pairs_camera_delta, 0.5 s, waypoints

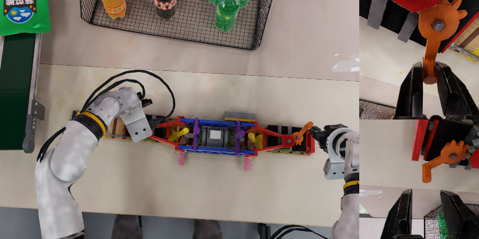R 338 24 767, -4 -25 97, -100 6 -2, 29. L -128 -30 832, -8 6 100, -91 41 -9, 13. Camera 850, 0 -26 -97

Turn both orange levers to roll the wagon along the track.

R: position x=-1 y=+1 z=+0 rotation rx=+0.7 ry=-0.3 rz=+0.1 grip=+1 | L: position x=-9 y=+3 z=+1 rotation rx=-0.2 ry=-2.7 rz=-6.7 grip=-13
